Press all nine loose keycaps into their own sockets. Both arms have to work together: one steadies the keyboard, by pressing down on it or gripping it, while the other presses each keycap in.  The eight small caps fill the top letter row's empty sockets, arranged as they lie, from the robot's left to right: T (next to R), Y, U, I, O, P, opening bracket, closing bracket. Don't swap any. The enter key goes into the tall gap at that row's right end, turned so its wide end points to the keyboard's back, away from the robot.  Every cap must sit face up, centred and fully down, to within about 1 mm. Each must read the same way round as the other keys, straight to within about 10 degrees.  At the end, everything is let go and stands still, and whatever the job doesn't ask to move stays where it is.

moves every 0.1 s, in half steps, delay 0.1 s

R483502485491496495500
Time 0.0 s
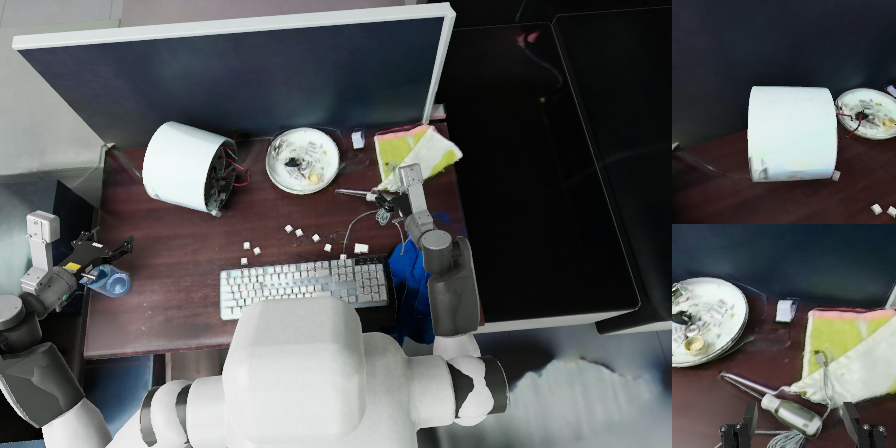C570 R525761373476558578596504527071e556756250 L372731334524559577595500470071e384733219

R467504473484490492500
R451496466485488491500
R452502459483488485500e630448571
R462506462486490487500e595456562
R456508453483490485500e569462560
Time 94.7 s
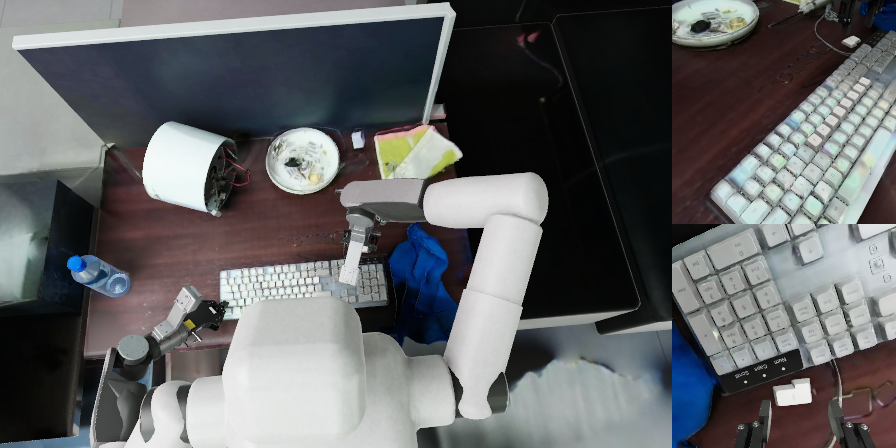C570 R504789344501600500405501530048e562672323 L420792308553565554571500430000e393722196

R512508508500482500500e524530496
R507508506498484501500
R502504504498490501500
R502502504
Re512512497
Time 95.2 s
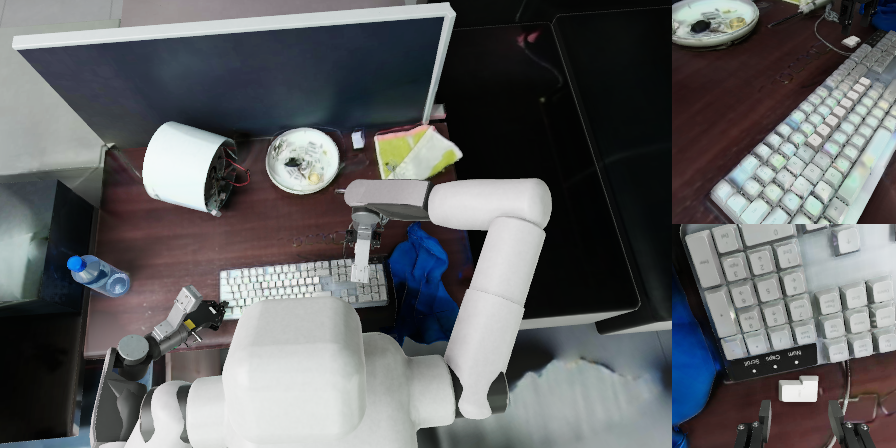C570 R506791345500600499401500515048e565676322 L420792308553565554571500430000e393722196

Re512512497
hold
hold
hold
hold
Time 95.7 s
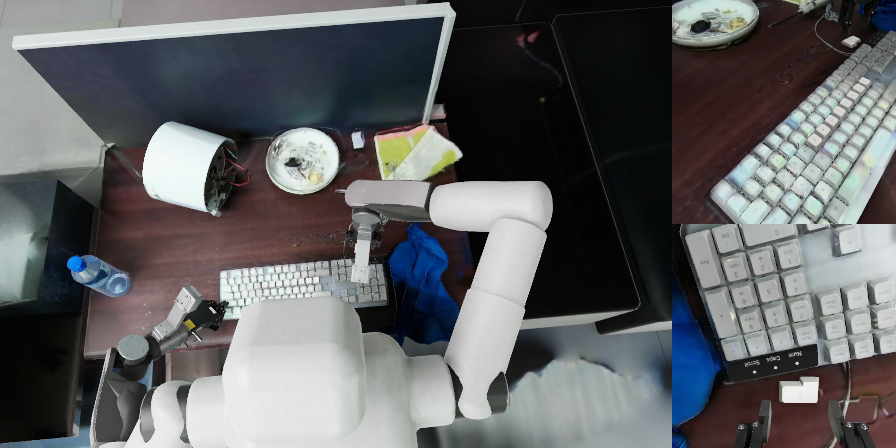C570 R506791345500600499401500515048e566677322 L420792308553565554571500430000e393722196

hold
R498514501
R500532500
R499534498
R501530497e504532500
R500516500e510528498
R498510496
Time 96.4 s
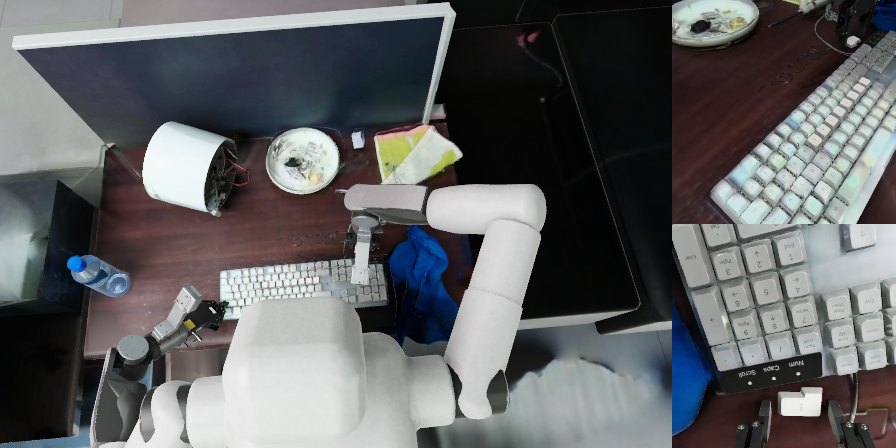C570 R506797346500600500401501515048e565682323 L420792308553565554571500430000e393722196

R500504500501500502482
R500502500500500500482
R499500498500500500488
R499500498500500500495
R497486499500500500495
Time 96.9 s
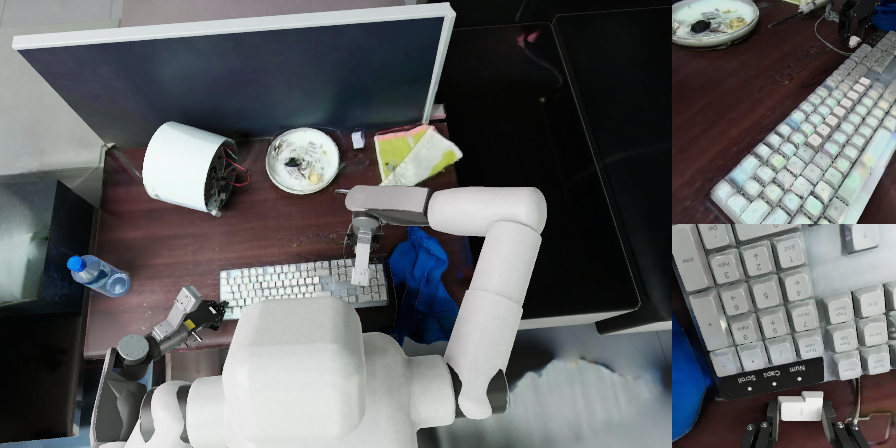C570 R506798345500600500401500515035e566683322 L420792308553565554571500430000e393722196

R498470501500500500495
R497458503501500502505e518488492
R499454503e520486491
R491468493501518502500
R484480487502534499500
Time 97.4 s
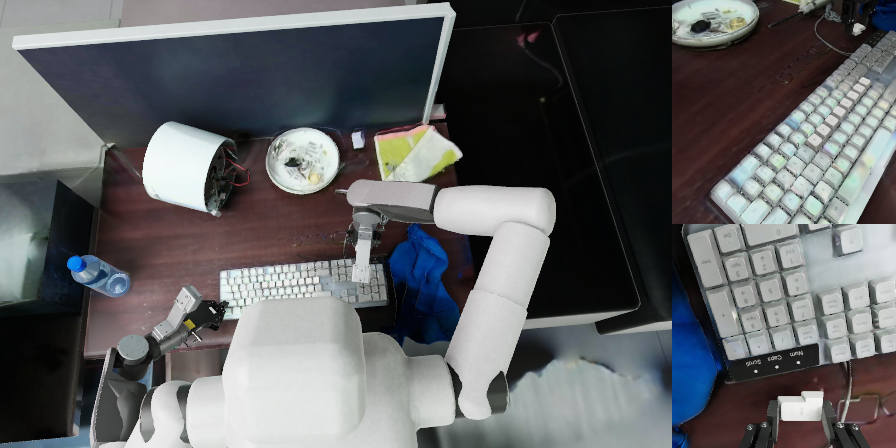C570 R506790345500600500402500518035e569681321 L420792308553565554571500430000e393722196

R480490478500538500500
R476496473500538500500
R472500469498536501500
R468502466498536501500
R467502464500538500500
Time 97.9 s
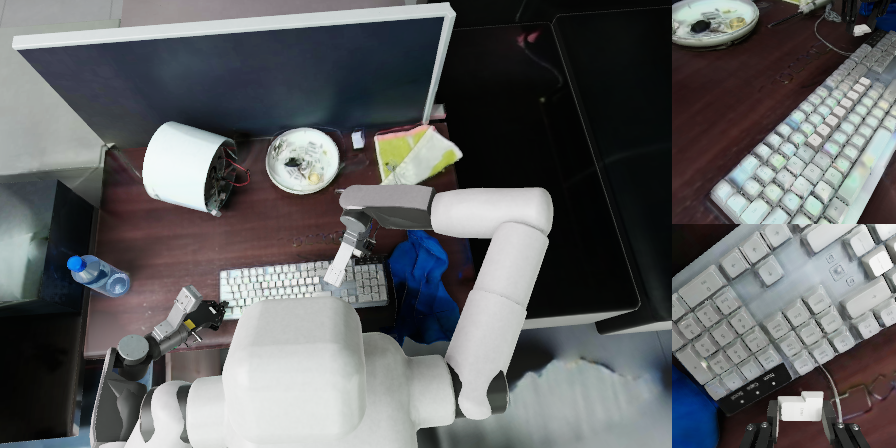C570 R501788340500600500415500552035e568682321 L420792308553565554571500430000e393722196

R463500459501536502500
R461500458499536503500
R462500457498536501500
R463502459498536501500
R462502457498536501500
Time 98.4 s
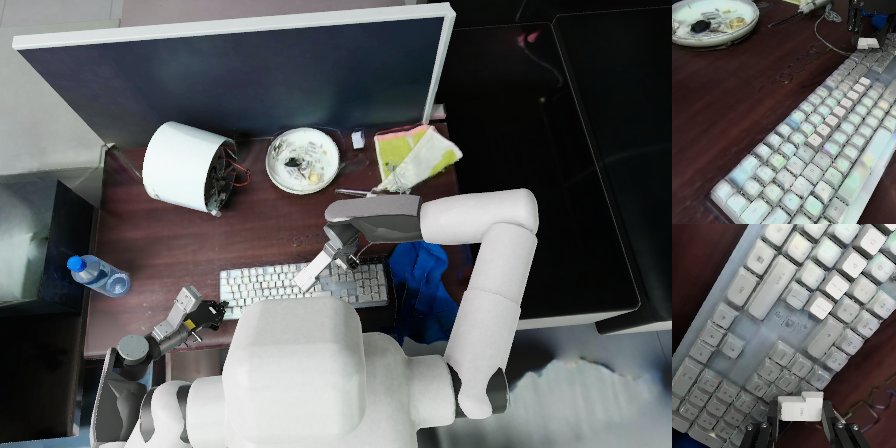C570 R493788332500600501439500579035e565688323 L420792308553565554571500430000e393722196

R466502460498536501500
R468500466499532503500
R477500475499522503500
R481502475498518501500
R483502479498520501500
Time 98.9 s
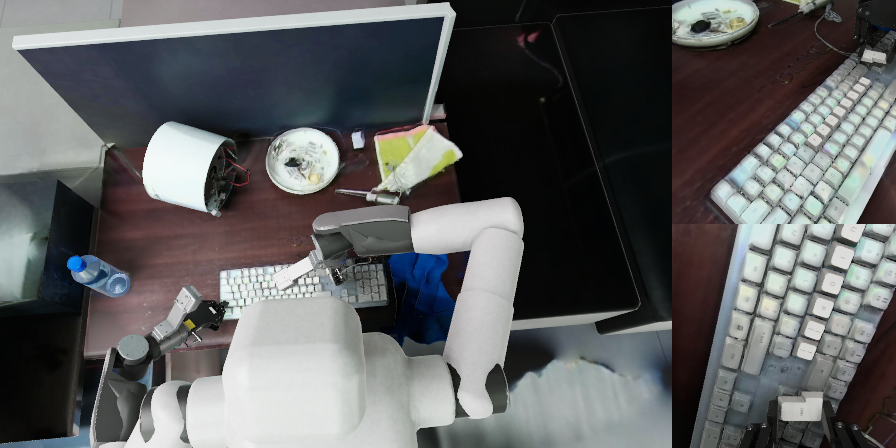C570 R486788325500600501464499593035e562696323 L420792308553565554571500430000e393722196

R483500479498518501500
R487500486500516500500e470452517
R495498498504518498500
R495498498504522498500
R493500494501524497500e473472509
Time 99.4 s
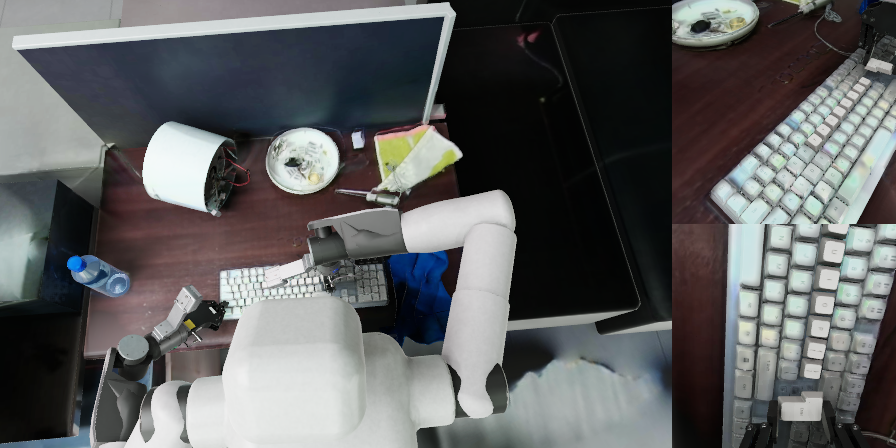C570 R483789321499600499483501599035e558693325 L420792308553565554571500430000e393722196

R496500500501512497500e477472507
R500500506
R502500504
hold
hold
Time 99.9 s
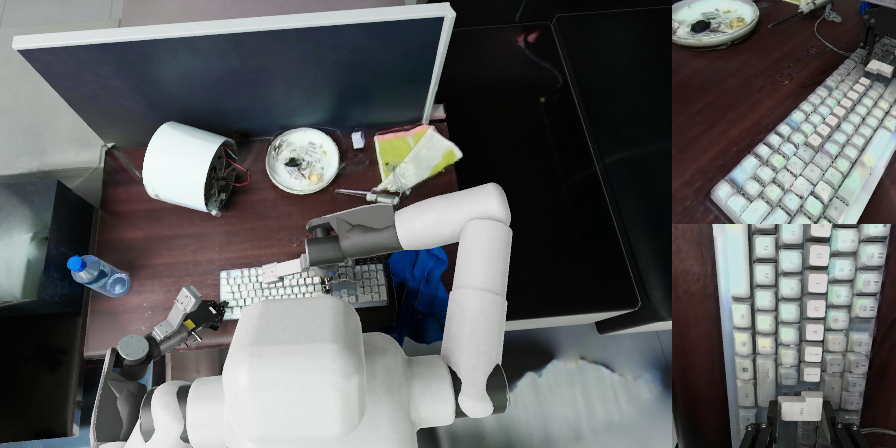C570 R482789320500600499491501600035e555689326 L420792308553565554571500430000e393722196

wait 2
R503506501
R504510500
R502510499
R501508497e480468504
R500504500500500500514e476456506
R503498507504500498509
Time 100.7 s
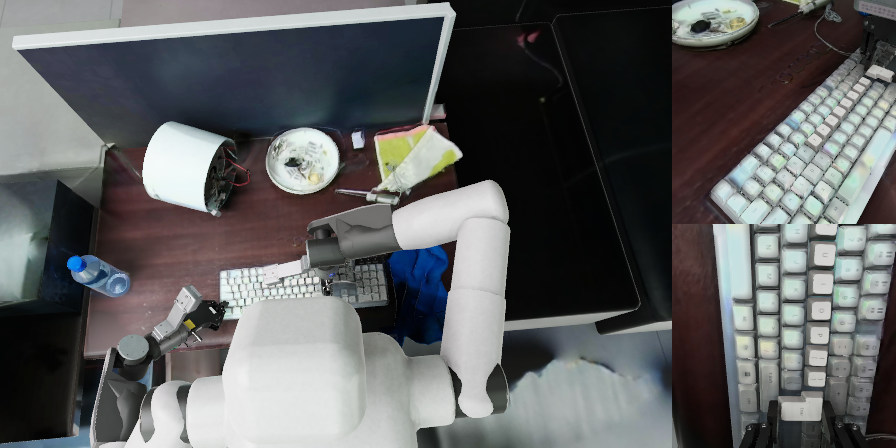C570 R482790320499600499492501600037e553686326 L420792308553565554571500430000e393722196

R502500504502500499506
Re479466502
R501498497e474454500
R504492509
R502494504502498499460
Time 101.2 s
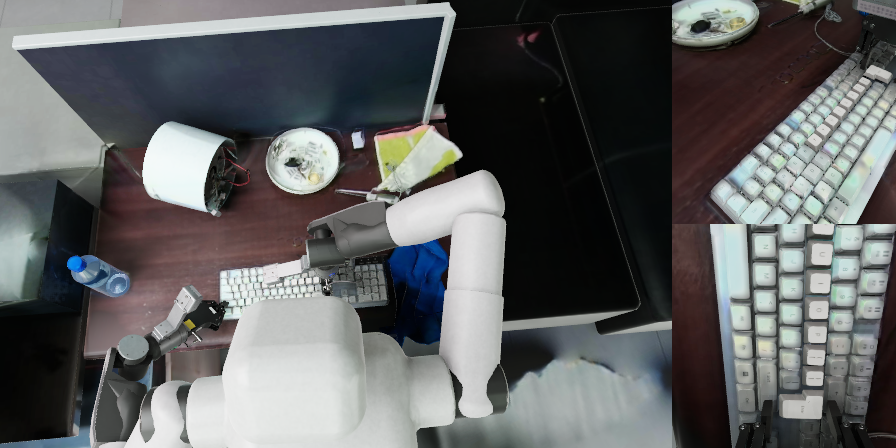C570 R482790320500600500492500600045e548679327 L420792308553565554571500430000e393722196

R500498496500498500460e480472498
R500500496500500500468e475466497 L499504498
R503498501501498497488 L498506496
R501502502 L498506496
R500506500 L498506496
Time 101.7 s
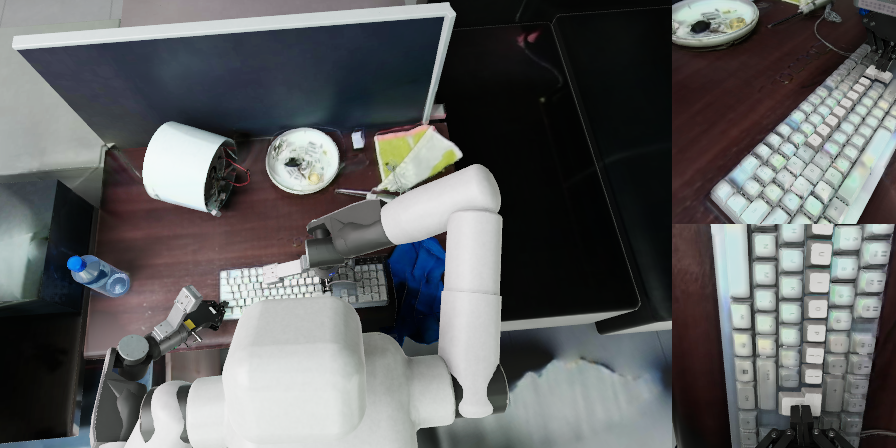C570 R482790320500600500491500600000e545674326 L420792308553565554571500429000e393722196

R500510500 L498506496
R501512497 L498506496
R502510499 L498506496
R500510500e491498499 L498506496
R499510498e491498499 L498506496
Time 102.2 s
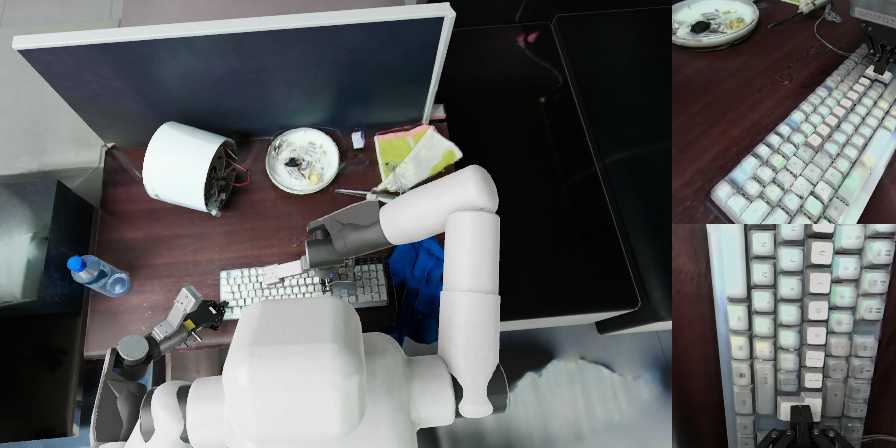C570 R482792320500600500491500600000e544675326 L420792308553565554571500429000e393722196

R502508499 L498506496
R502508499 L498506496
R501506497 L499504498
L499502498
hold
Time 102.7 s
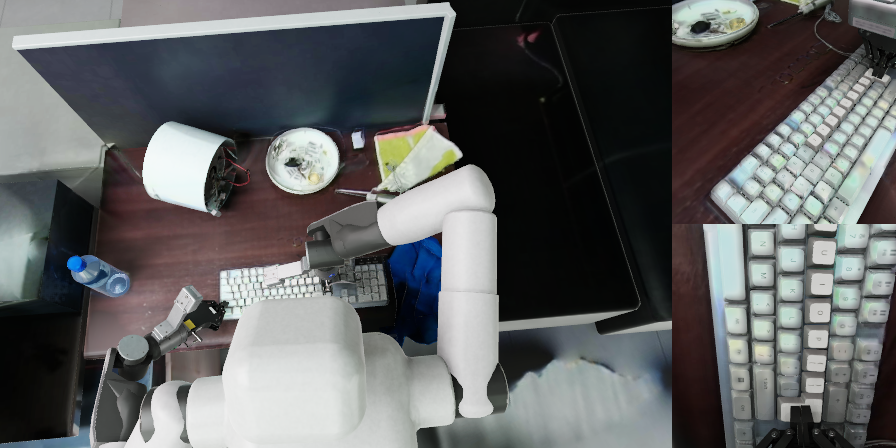C570 R482793320500600500491500600000e543674326 L420792308553565554571500429000e393722196

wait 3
R500480500
R500460500
R490446502501500502540
R484444503501500502540
R478432500501500502540
R474420500503500501540e488436481
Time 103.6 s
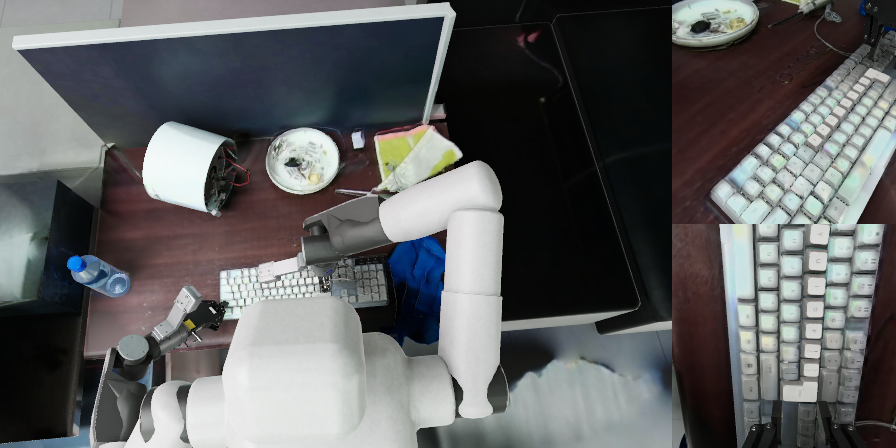C570 R481783320500600499491501600035e544668325 L420792308553565554571500430000e393722196

R475426502503500501529e483432479
R478436505503498501515
R488464503
R494486500
hold
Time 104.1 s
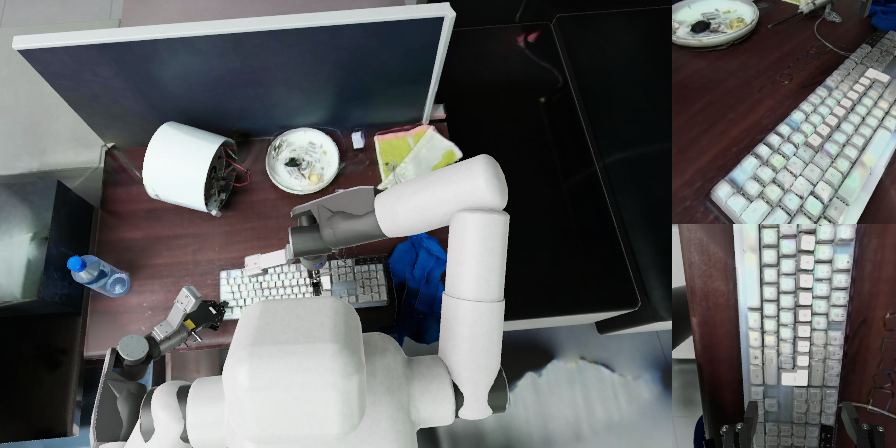C570 R476770320500600500491500600070e542658322 L420792308553565554571500430000e393721196

hold
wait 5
L499496498
L498488496
L498478496500500500540
L499466498502500499540
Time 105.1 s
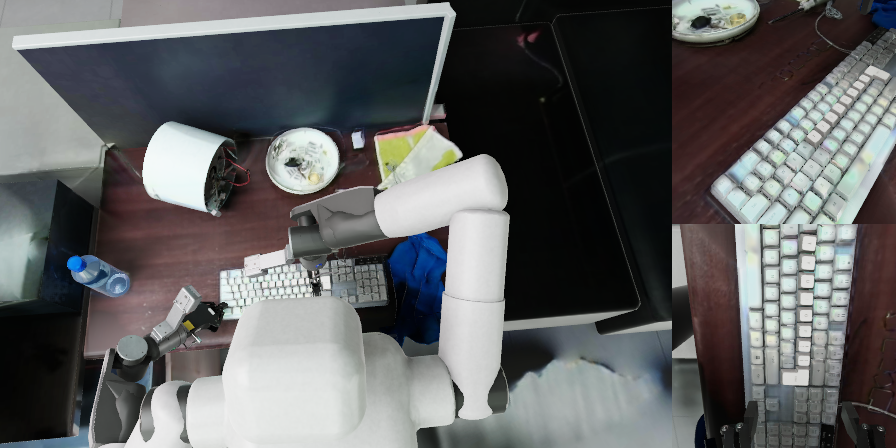C570 R476769320500600500491500600070e542658322 L419792307552567553571500430005e393721195

L500470500502500499540
L500472500502500499540
L500468500504500498529
L501472502504502500516
L502484504
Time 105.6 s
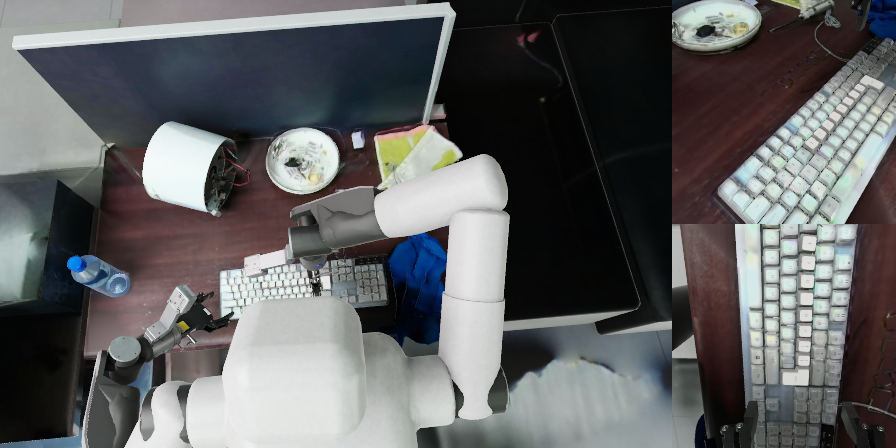C570 R476769320500600500491500600070e542658322 L418786306552567553572500430069e394718193

L503490503
L503492503
L504492505
L504492505
L504492505
L504492505
L504492505
L503494503
L503496501
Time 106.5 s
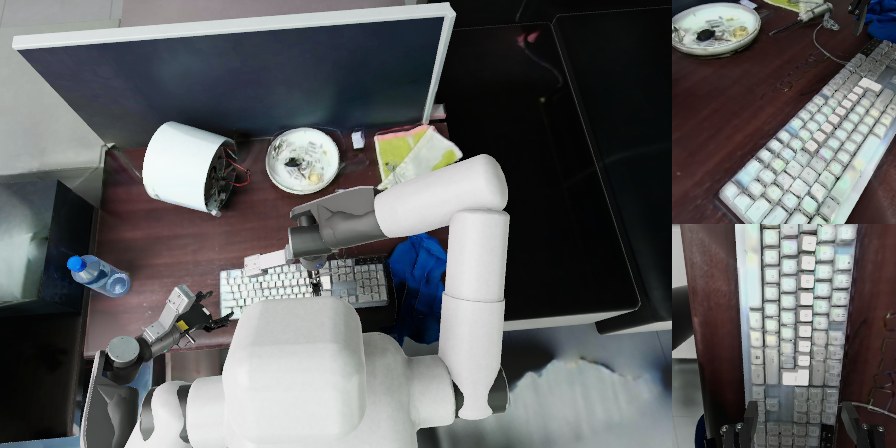C570 R476769320500600500491500600070e542658322 L418784307552566554571500430070e394718193

hold
hold
hold
hold
hold
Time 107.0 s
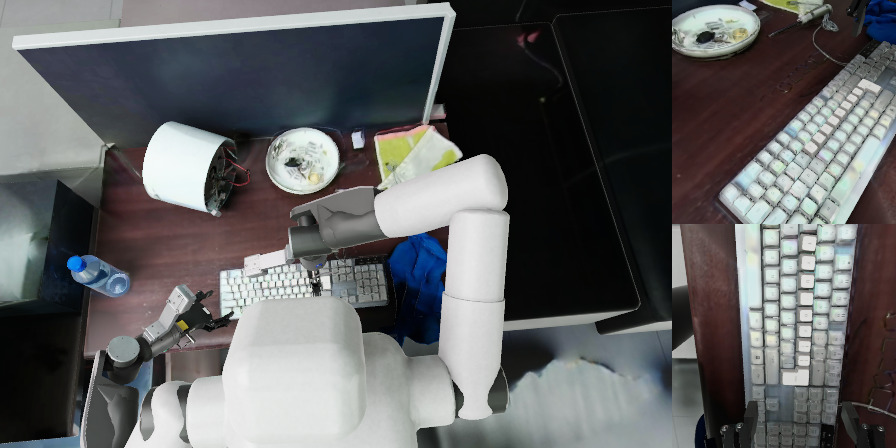C570 R476769320500600500491500600070e542658322 L418784307553566554571501430070e394718193

hold
hold
hold
hold
hold
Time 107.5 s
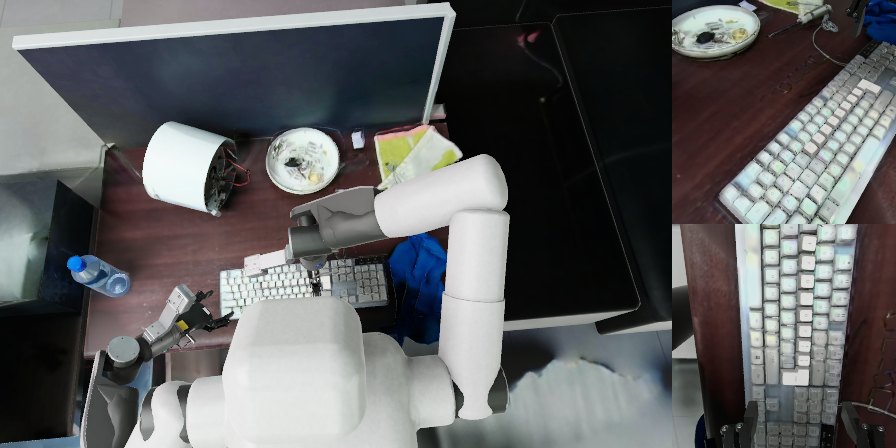C570 R476769320500600500491500600070e542658322 L418784307553566554571501430070e394718193

hold
hold
hold
hold
hold
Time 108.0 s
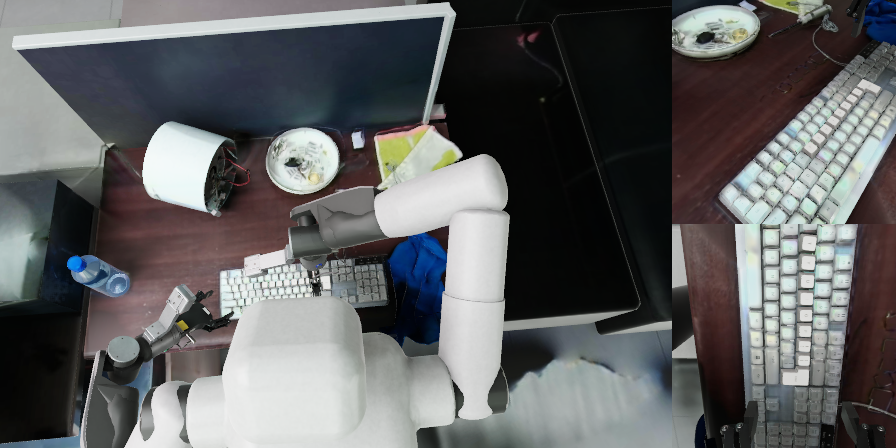C570 R476769320500600500491500600070e542658322 L418784307553566554571501430070e394718193

done
